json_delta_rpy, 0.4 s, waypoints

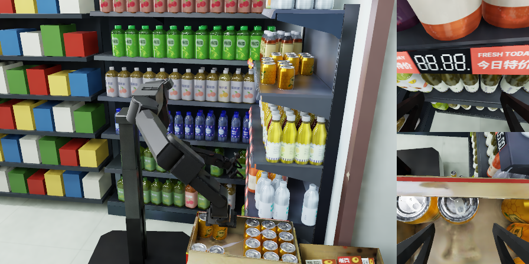R 466 -433 -530, 7 61 -79, 99 -11 1, 76. L 616 276 -644, 86 9 -51, 0 -98 -18, 99. Base. Camera 402 -1657 324, -3 94 -34, 100 3 0

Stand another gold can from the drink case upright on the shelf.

{"right": {"position": {"x": 1.3, "y": 14.2, "z": -7.4}, "rotation": {"roll": -1.5, "pitch": 0.7, "yaw": -1.4}}, "left": {"position": {"x": 0.0, "y": 0.0, "z": -0.2}, "rotation": {"roll": 0.0, "pitch": -0.1, "yaw": 0.1}}}
